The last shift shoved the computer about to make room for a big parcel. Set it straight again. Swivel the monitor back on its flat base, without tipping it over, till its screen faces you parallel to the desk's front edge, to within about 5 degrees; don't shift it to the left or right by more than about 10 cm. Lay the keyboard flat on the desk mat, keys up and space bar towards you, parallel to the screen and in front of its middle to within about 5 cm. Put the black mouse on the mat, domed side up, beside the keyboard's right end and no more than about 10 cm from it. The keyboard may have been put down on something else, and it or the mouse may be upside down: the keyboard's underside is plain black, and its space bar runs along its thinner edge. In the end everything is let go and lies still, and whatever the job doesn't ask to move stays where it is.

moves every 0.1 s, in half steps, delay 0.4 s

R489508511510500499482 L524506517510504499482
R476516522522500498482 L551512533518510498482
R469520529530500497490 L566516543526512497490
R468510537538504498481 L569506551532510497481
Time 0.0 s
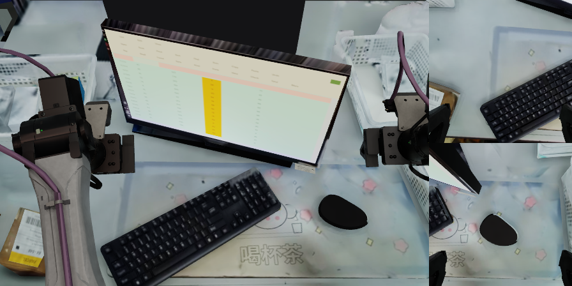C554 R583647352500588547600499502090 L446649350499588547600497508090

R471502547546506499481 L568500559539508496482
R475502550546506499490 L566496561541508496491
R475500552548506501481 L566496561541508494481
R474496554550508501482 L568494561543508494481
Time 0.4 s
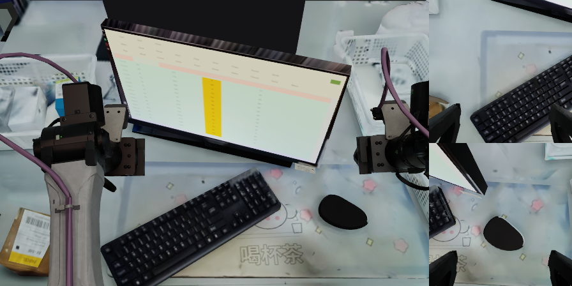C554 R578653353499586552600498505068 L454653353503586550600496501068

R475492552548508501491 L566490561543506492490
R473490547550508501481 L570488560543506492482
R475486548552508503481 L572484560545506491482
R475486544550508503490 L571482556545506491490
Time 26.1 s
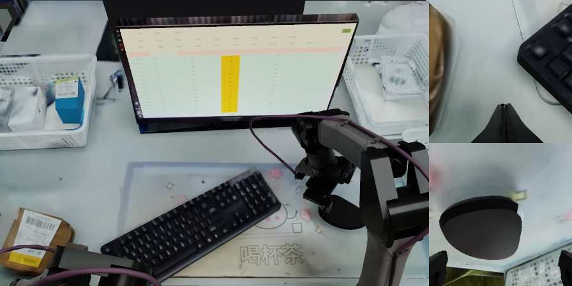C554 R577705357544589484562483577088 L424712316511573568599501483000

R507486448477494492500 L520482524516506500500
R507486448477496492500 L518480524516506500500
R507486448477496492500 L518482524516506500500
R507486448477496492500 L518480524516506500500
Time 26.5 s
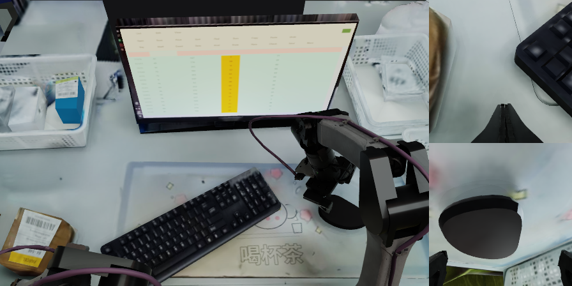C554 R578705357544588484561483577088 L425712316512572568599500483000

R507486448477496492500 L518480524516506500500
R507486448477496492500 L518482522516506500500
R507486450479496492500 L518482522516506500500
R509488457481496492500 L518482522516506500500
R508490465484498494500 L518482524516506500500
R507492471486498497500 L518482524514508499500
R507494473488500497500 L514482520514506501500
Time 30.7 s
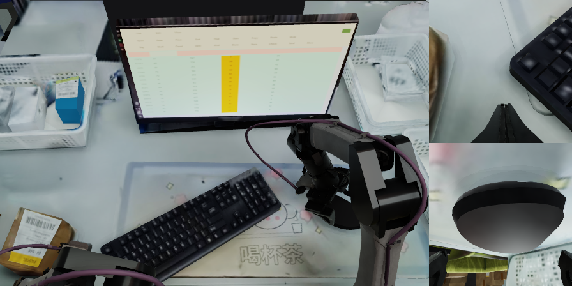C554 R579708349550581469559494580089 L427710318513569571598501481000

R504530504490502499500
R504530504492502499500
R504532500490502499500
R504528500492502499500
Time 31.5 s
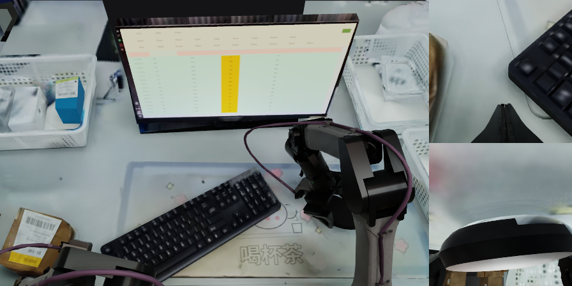C554 R580713350551578463560498580089 L427709319514567573598501480000

R504518502496502502495
R504518502496502502495
R502518502496502502495
R502518502496502502495
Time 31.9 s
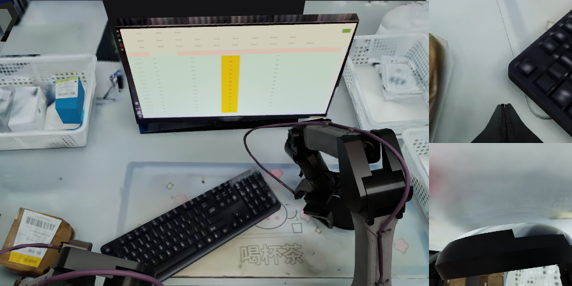C554 R580714350552577463560499580086 L427709319514567573598501480000

R504518502496502502509
R504518502
R502518502
R502518502
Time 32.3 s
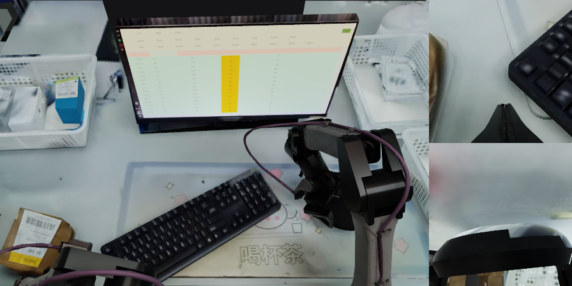C554 R580714350552577463560499580083 L427709319514567573598501480000

R504518502
R502518502
R504518502
R502518502
R502518502
R504518502
R504518502
R502518502
R502518502
R502518502496502502514
R502518502496502502506
R504518502
R502516502
R502512502
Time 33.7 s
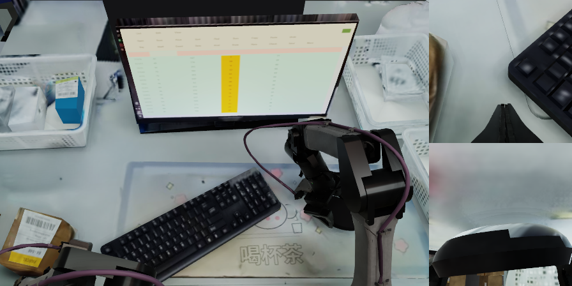C554 R580714350552577463560499580084 L427709319514567573598501480000

R500508504
R500510502498502502500
R498514500
R498514500
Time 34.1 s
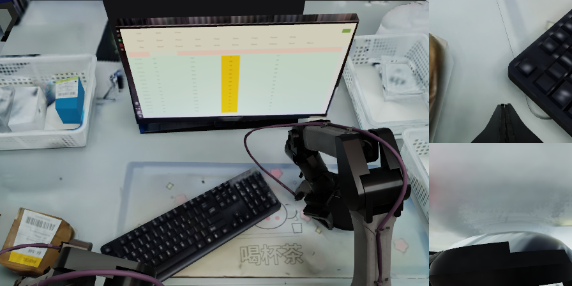C554 R580715349552576461560500580088 L427709319514567573598501480000

R498512500
R498510502498500502495
R498510500498500502495
R498508502498500502495
R498506502500500502495
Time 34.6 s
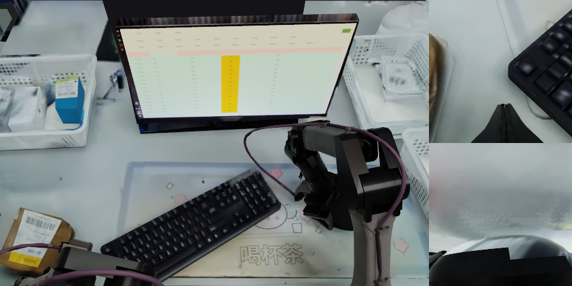C554 R580716349552576461560500580088 L427709319514567573598501480000

R498506502500500502495
R498506502500500502495
R498506502500500502509
R498506502
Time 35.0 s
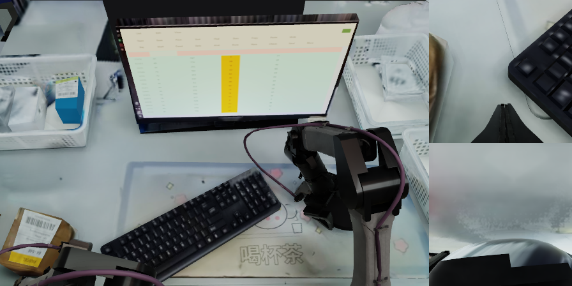C554 R580716349552576460560501580084 L427709319514567573598501480000

R498506502
R498506502
R498506502
R498506502
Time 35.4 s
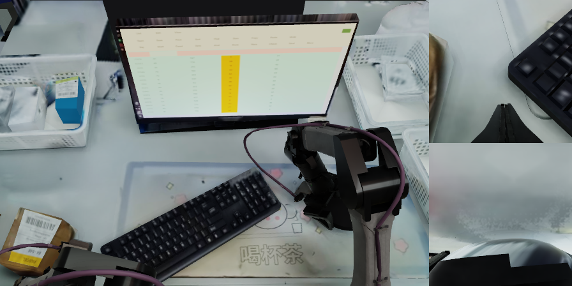C554 R580716349552576460560501580083 L427709319514567573598501480000

R498504502
R498504502
R500504500
R500504500
R500504500
R500504500
R500504500
R500484500504502504500
R500464502509502507500
R502452502520504516500
R506442505532506525500
R508434505539508530500
R507436507541506532500
R504446504541506532500
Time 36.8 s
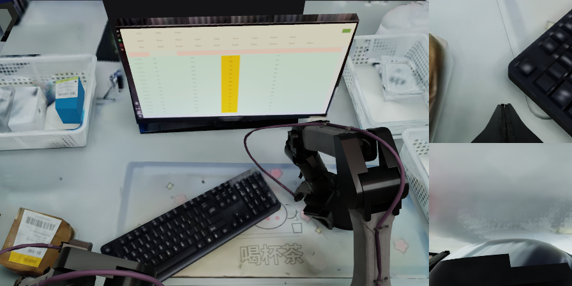C554 R580716350550577461560502580083 L427709319514567573598501480000

R502456504541504532500
R499458506541504532500
R499460510543504533500
R499460514545504533500
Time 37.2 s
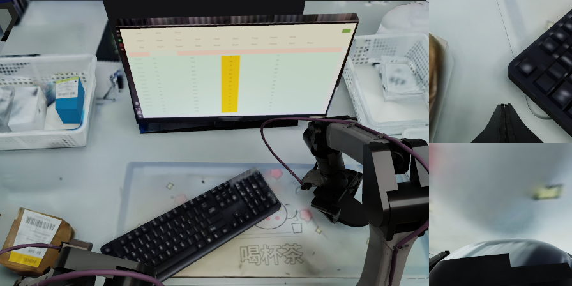C554 R581710351535590474565497576083 L427709319514567573598501480000

R499462514547504535500
R496464516547504535500
R494464517549504535500
R492466521549504535500
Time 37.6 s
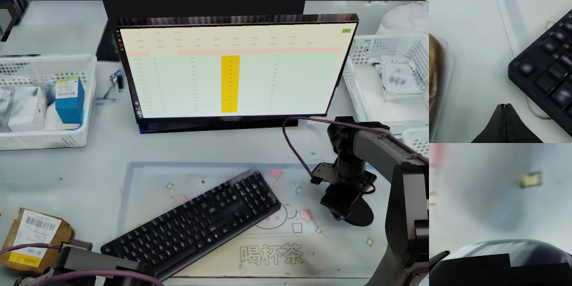C554 R583706351520597490568494573083 L427709319514567573598501480000

R492466523551504535500
R493464527553504536500
R491464527555504534500
R491462529555504534500
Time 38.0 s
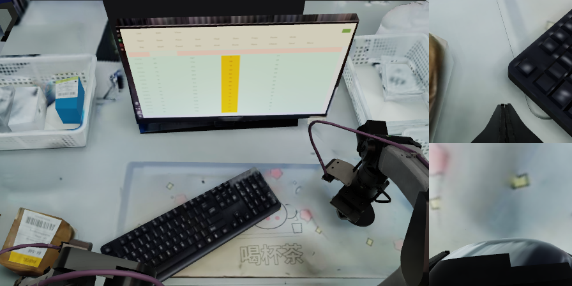C554 R584704350503600507573493568083 L427709319514567573598501480000

R491460531557502534500
R493460533557502534500
R493458533559502534500
R491456533559502534500
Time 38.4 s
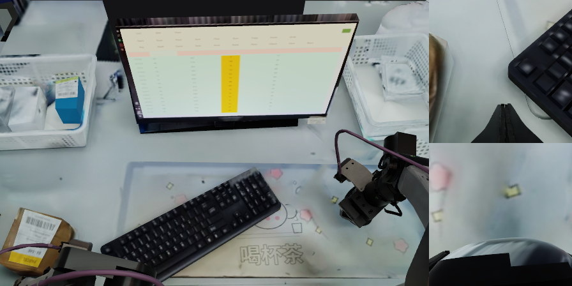C554 R585703350488596526578494562083 L427709319514567573598501480000

R490454535561502534500
R492450535563502533500
R494448536563502533500
R496446534563502531500
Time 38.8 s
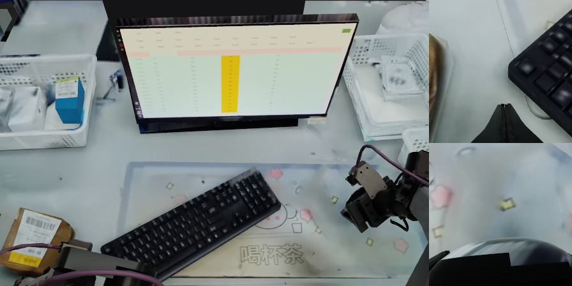C554 R586703351474586544583496556084 L427709319514567573598501480000

R498442534565502531500
R499444532563502533500
R499444530563502533500
R497446528550500523500
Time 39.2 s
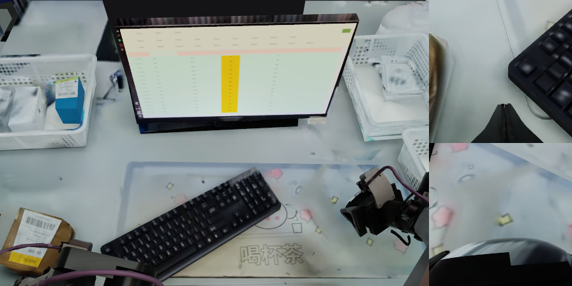C554 R586703353463567564587500550084 L427709319514567573598501480000

R498444524539496510500
R500442522532494501500
R498452516524494500500
R497462510518496500500
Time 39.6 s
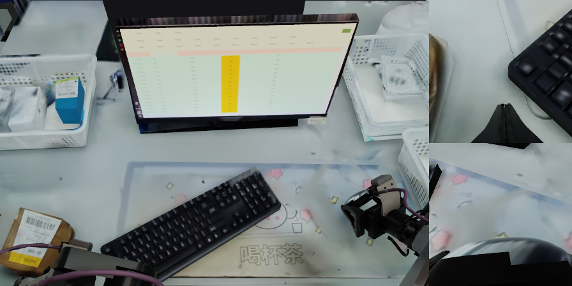C554 R586703355458547578589506545084 L427709319514567573598501480000

R497468506514496501500
R495470506512496501500
R495472506512496501500
R495472506512496501500
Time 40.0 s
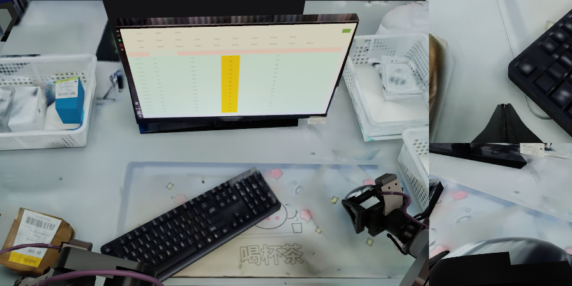C554 R586700357457540581589502546084 L427709319514567573598501480000

R495472506512496501500
R495472506512496501500
R495472506512496499500
R495472506512498499500
R498474504510498499500
R498476504510498499500
R496478502510498499500
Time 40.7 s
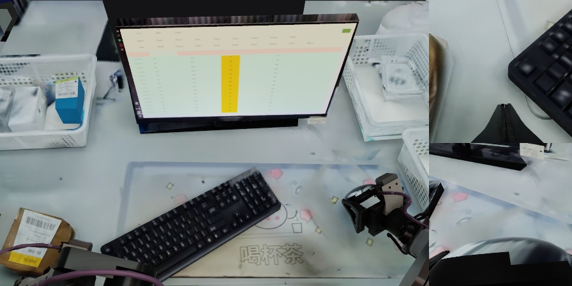C554 R586699357457540581589502546084 L427709319514567573598501480000

R496478502510498499500
R496478502508498499500
R496480502508498499500
R496480502508498499500
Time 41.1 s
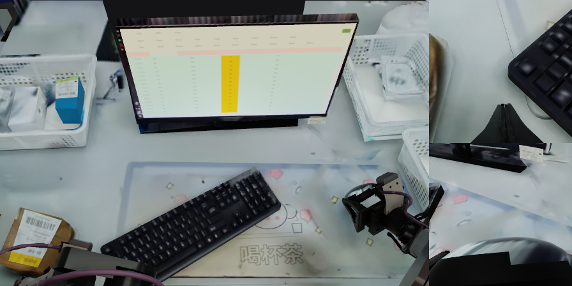C554 R586699358457539581589502546084 L427709319514567573598501480000

R496480502508498499500
R496480502508498499500
R496480502508496499500
R496482502508498499500
R498486500506498499500
R498490500
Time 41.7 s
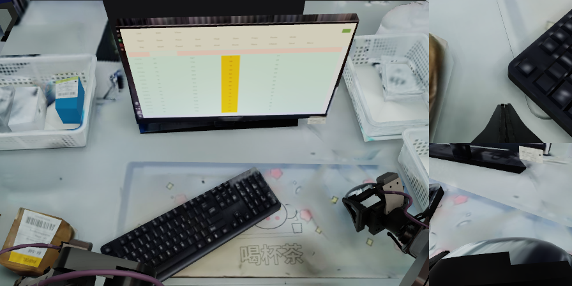C554 R586699358457538582589502546084 L427709319514567573598501480000

R498492500
R498492500
R498492500
R498492500
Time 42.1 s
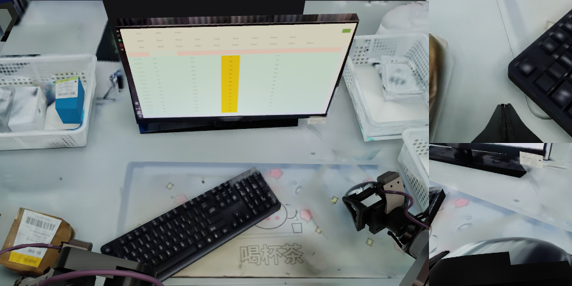C554 R586697358456537582588501547084 L427709319514567573598501480000

R498494500
R498494500
R500496500
R500496500
R500496500
R500496500
R500496500
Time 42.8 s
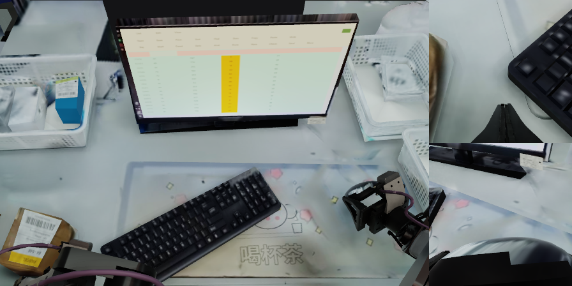C554 R586696358456536582588501547084 L427709319514567573598501480000

R500496500
R500496500
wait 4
R500518500
R500536500
R500548500
R502548502
R508534501500500496500
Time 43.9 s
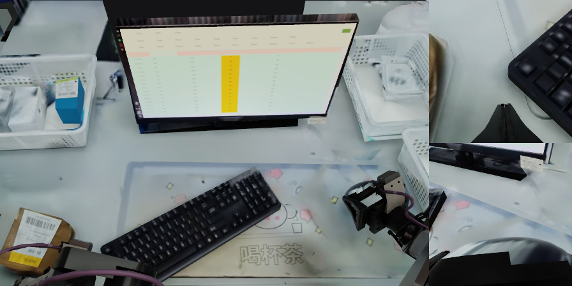C554 R586696358456535582588500547084 L427709319514567573598501480000

R512526497
R515524488495502491500
R512528479489504491500
R511536471477506490500
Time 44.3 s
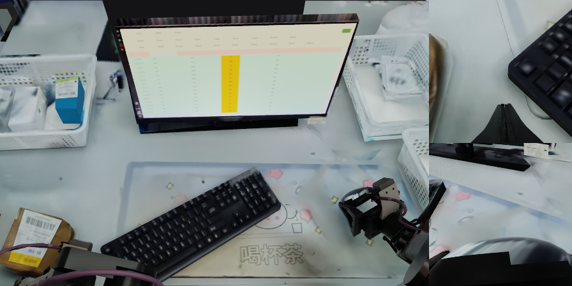C554 R585704357455536582588502547084 L427709319514567573598501480000

R512544465467512489500
R510554463457518486500
R510562461449522485500
R507572456443528486500
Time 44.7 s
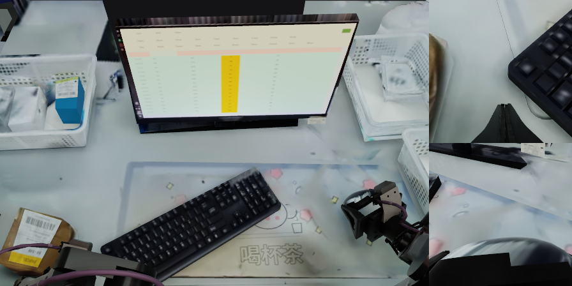C554 R587704356457536583588498547084 L427709319514567573598501480000

R503578454439532488500
R499582452439534492500
R497580451440534496500
R501570456448532497500
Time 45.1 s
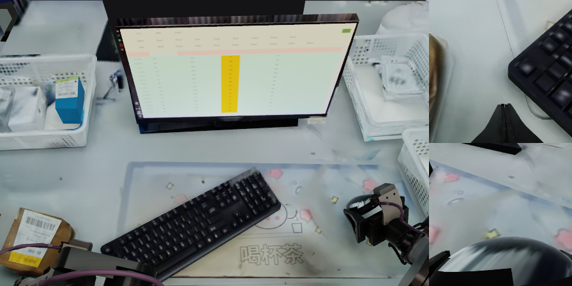C554 R589706353465547581590494542083 L427709319514567573598501480000

R505550466462524496500
R509542473468522497500
R505542474468520497500
R501542474468520495500
